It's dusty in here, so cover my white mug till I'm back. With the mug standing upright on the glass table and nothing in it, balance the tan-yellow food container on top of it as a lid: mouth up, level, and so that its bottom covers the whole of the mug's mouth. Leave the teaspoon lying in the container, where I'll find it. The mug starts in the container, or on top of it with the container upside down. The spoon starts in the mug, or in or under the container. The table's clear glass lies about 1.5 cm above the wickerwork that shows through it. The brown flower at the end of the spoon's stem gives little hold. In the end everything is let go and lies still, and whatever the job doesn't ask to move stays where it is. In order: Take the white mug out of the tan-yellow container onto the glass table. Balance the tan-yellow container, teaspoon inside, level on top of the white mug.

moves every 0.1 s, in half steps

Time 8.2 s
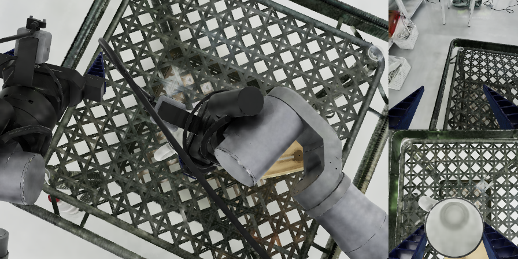C580 R493753296459590516538500593076e562688238 L446731329521557580597498476103e424698210

R486498501500496500490
R486498501
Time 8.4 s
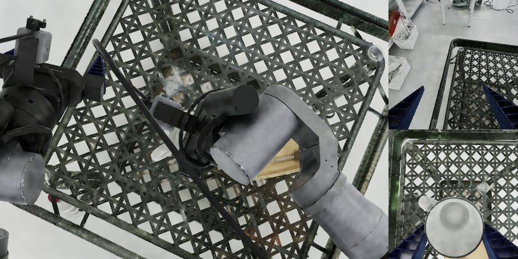C580 R491753296459590515536500593076e561688239 L446731329521557580597498476103e424698210

R486498501500496500490
R488498501e503492514
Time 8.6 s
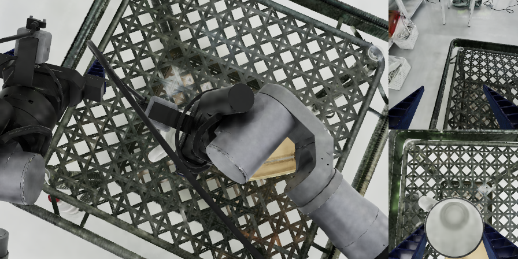C580 R490753296459590515535501594076e560688240 L446731329521557580597498476103e424698210

R488500501502496500490e505490514
R494500503
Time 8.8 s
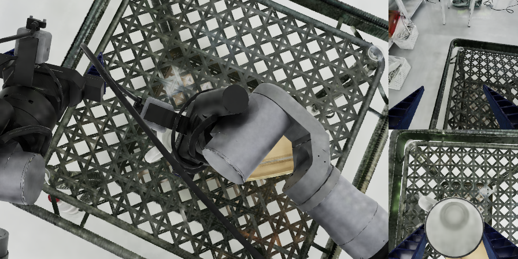C580 R489753296459590515534500594076e560687241 L446731329521557580597498476103e424698210

hold
hold
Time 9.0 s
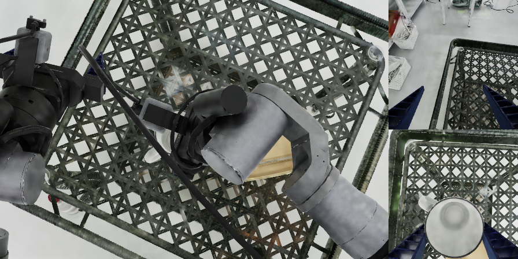C580 R489753296459590514533500594076e560687241 L446731329521557580597498476103e424698210

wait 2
R500512502
R500524502
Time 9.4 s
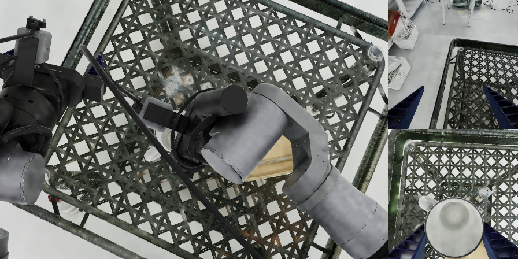C580 R489754297459590515534499594076e560687241 L446731329521557580597498476103e424698210

R502548498
R500564496
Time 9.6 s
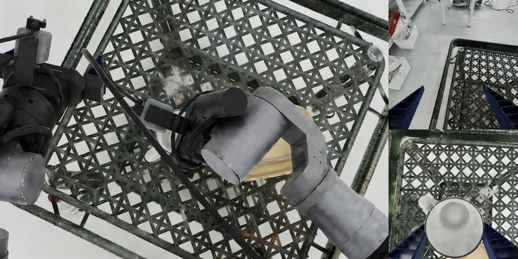C580 R489760297459590515533499594076e559687240 L446731329521557580597498476103e424698210

R501560494
R500546496
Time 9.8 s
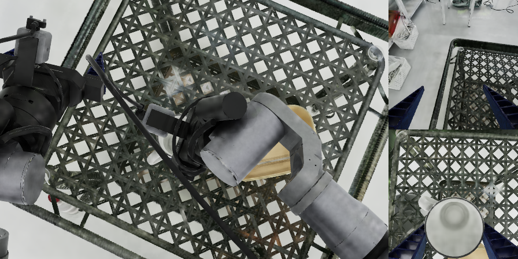C580 R489765297459590515533499594076e558688239 L446731329521557580597498476103e424698210

R498526498e501496506
R500516498e505494510
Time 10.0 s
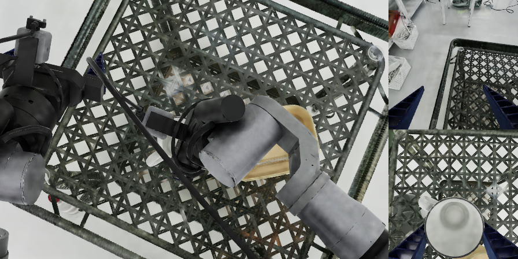C580 R488768296459590515534500594076e558688240 L446731329521557580597498476103e424698210

R502506502500500500528
R502502500500500500528
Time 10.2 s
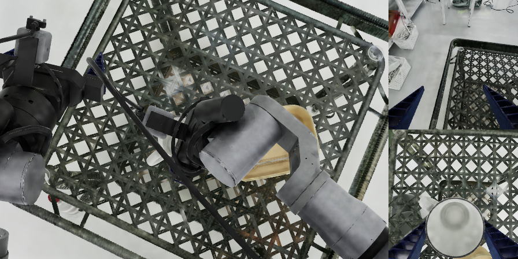C580 R488768296459590515534500594092e558688240 L446731329521557580597498476103e424698210

R504500500500500500520
hold
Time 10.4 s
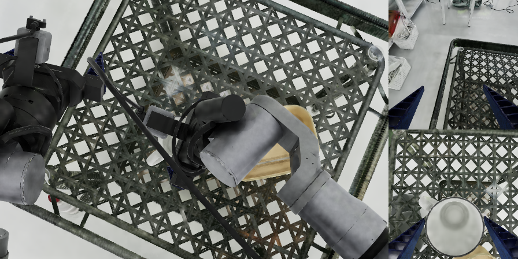C580 R489768297459590515534500594103e558688240 L446731329521557580597498476103e424698210

hold
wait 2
R508484497
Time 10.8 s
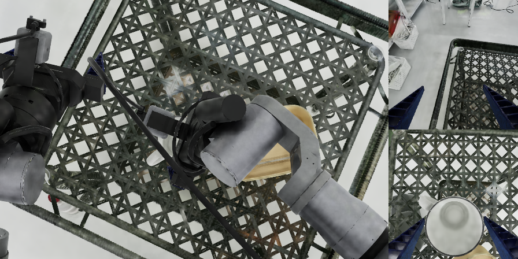C580 R489767296459590515533500594103e559687240 L446731329521557580597498476103e424698210

R516466494
R531440491
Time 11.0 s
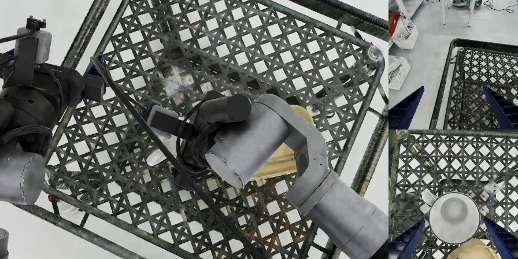C580 R490765296459590515533500594103e561687240 L446731329521557580597498476103e424698210

R543422486500498500500
R555444484504488496460
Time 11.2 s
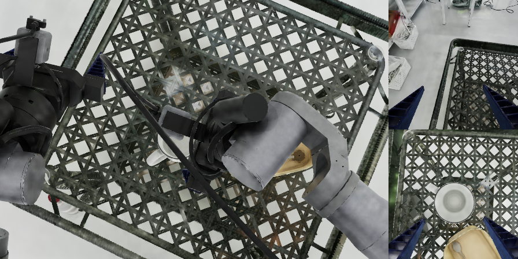C580 R496756294459590514531499595096e568685239 L446731329521557580597498476103e424698210

R559472482507482493460
R552490481505484493460
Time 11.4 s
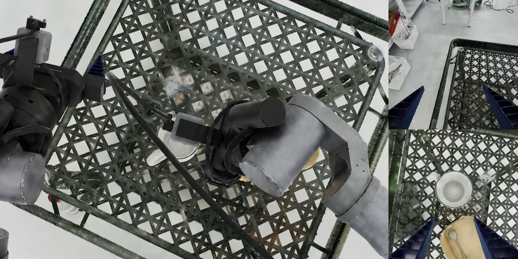C580 R503754292461591513525496597063e574683238 L446731329521557580597498476103e424698210

R552496481505482493465
R562502480505478491478
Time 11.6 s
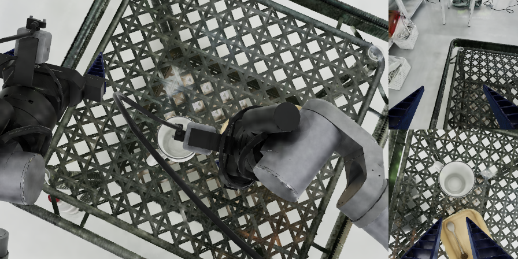C580 R508753290462592512517494598039e578681236 L446731329521557580597498476103e424698210

R564506479505480489492
R562506480505480491500
